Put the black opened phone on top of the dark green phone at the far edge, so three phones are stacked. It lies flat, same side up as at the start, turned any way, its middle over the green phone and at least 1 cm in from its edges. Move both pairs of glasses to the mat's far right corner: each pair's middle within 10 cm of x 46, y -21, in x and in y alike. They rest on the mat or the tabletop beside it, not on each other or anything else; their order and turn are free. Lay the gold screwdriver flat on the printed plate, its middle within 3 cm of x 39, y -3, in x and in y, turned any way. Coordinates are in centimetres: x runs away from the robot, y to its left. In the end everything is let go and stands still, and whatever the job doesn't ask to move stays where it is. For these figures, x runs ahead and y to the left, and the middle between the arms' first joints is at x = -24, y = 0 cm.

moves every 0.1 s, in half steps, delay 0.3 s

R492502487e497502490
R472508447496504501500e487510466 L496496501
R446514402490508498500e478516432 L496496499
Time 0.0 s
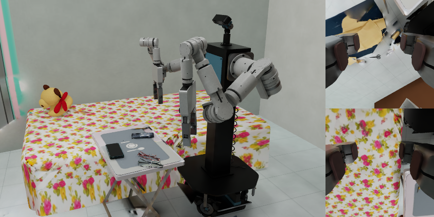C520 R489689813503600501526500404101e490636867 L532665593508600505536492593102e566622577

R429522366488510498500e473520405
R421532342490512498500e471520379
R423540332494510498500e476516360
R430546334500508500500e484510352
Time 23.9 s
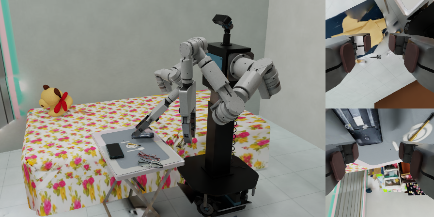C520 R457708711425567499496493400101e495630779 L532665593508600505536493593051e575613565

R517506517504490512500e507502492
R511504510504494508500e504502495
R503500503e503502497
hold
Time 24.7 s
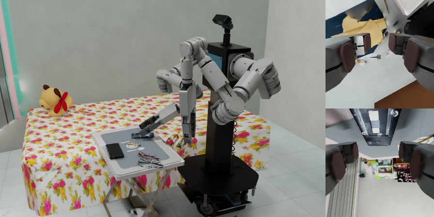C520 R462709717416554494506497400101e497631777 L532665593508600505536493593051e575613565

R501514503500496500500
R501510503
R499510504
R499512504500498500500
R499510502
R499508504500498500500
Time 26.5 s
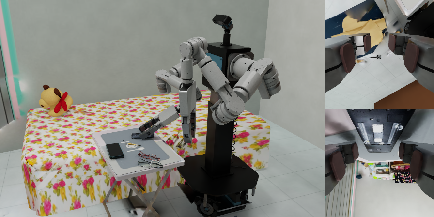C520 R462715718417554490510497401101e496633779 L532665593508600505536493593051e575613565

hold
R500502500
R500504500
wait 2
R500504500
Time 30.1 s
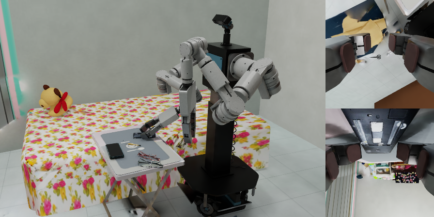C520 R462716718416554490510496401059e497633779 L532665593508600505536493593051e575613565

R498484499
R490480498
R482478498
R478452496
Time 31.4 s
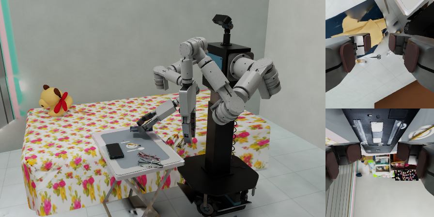C520 R457704716417554489511497401059e492626781 L532665593508600505536493593051e575613565

R459510379498480493490e499508508
R443500369498478495490e499510508
R431490369497476497490e498512510
R422480380497476501490e498510510
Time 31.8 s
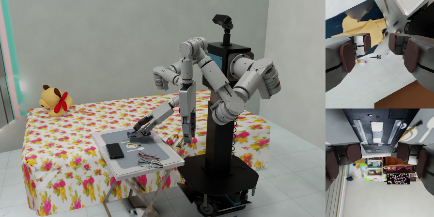C520 R451707695422559479523496403059e491627782 L532665593508600505536493593051e575613565

R419474394499478504490e499510508
R417472412498480506490e500510506
R426474435497484508490e499510508
R444480456499488508490e501508504
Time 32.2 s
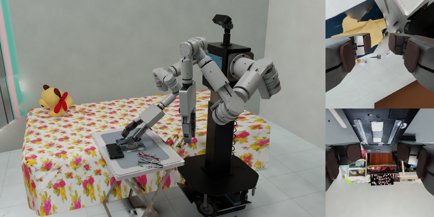C520 R435703669427558464541495409059e491629784 L532665593508600505536493593051e575613565

R466490477501492504490e501504504
R486496493e499502502
hold
hold
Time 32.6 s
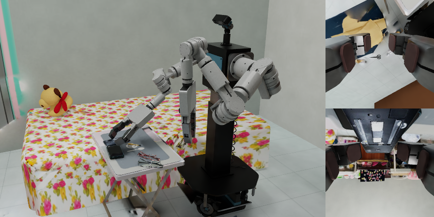C520 R424699658429554456551497414059e491630785 L532665593508600505536493593051e575613565

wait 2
R500512500
R500520500
R500524500
R500524500e496484492
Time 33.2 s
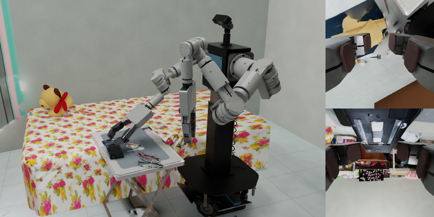C520 R423699658429554456551497414059e491630785 L532665593508600505536493593051e575613565

R499526502e495480492
R497520503
R500522500
R500524500
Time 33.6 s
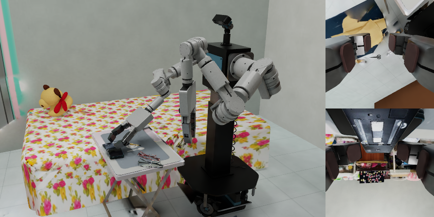C520 R424705657429555456551496414059e492631785 L532665593508600505536493593051e575613565

R499526502
R500526500e502490490
R500514500e497482490
R499500502502500501514
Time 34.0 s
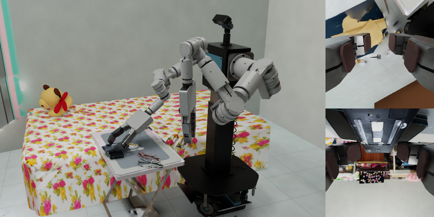C520 R423709658429554456551497414059e492630784 L532665593508600505536493593051e575613565

hold
R500498500500500500515
R500496500
R500492500500500500517
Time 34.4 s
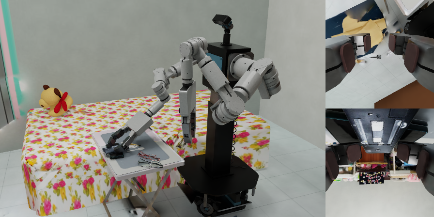C520 R423711658429555456550496414064e492629783 L532665593508600505536493593051e575613565

R500490500500500500521e494486498
R500486500500500500526e494484498
R498484499500500500523
R500460500500500500507
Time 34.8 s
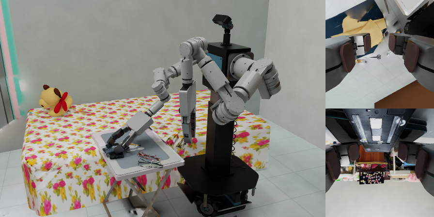C520 R423710657429555456550496414081e491628783 L532665593508600505536493593051e575613565

R500436500
R498456499
R498488499
hold
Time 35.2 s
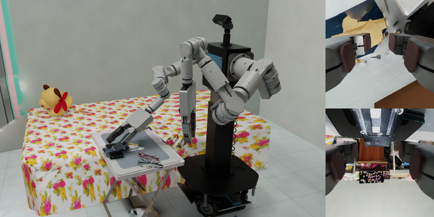C520 R423702658429555456551497414101e490625783 L532665593508600505536493593051e575613565

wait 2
R498502510501502498500e499502504
R489504536502508494500e492504516
R480504574504514489500e484508532
R476504606506520483500e478510549
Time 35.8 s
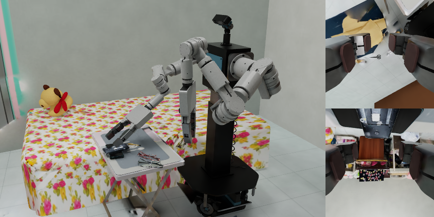C520 R423700658429555456550497414101e488624785 L532665593508600505536493593051e575613565

R479504633508524477500e474512561
R487502659510526474500e472514573
R497494678509526469500e472516588
R510486689508522465500e473516597
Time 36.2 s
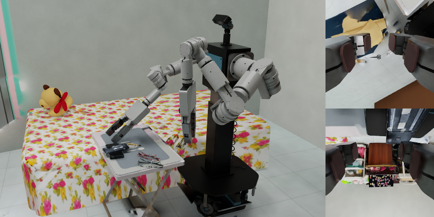C520 R419701680431565470537496407101e485626794 L532665593508600505536493593051e575613565

R525478694508518465500e480518601
R537468696508516467500e487516602
R547460687507512469500e492514597
R552454685506506470500e497514597
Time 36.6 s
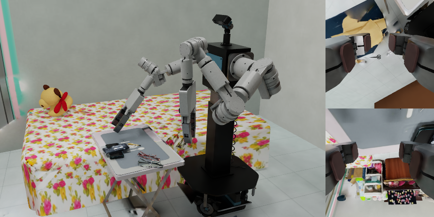C520 R422699720446583486521497402101e480629812 L532665593508600505536493593051e575613565

R557452672504502476500e503512592
R555454658503502480500e508510584
R552458638502500484500e508508571
R543466611502498488500e509506557
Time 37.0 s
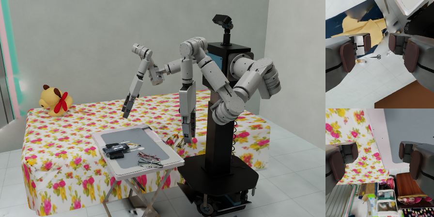C520 R435690759465593493516498401101e479632831 L532665593508600505536493593051e575613565

R533474584503500492500e508504543
R519486547e506502525
R507496517e504502512
hold
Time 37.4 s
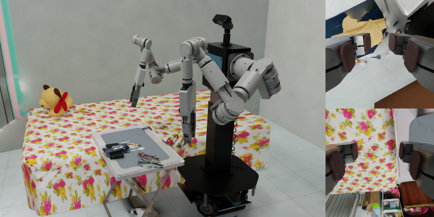C520 R444683784474596495516499401101e481633844 L532665593508600505536493593051e575613565

hold
hold
hold
L488510510e497506503
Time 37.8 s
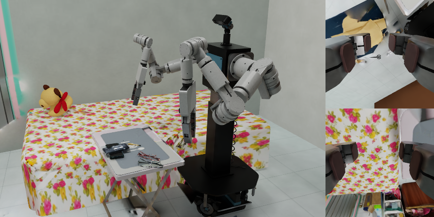C520 R445682786474597495516499401101e481633846 L532665593508600505536493593051e574614565

L455540537502500505500e488520515
L413576569505500510500e476542530
L386606593504502512500e468558546
L367624616504506518500e466570558
L364628629503510522500e471576564
L373618635502512524500e476572566
